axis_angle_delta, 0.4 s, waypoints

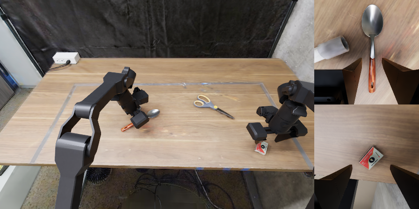R 373 -379 56, -3 1 -100, 12 -99 -2, 75. L 501 124 33, 13 -23 -97, -83 -56 2, 39. Camera 23 19 632, 68 2 -73, 2 -100 -2

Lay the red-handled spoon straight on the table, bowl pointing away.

right position: 0.0 0.0 0.0; gripper: 7.5
left position: -0.1 -0.3 -1.8; rotation: 0.65 0.76 0.01 0.8
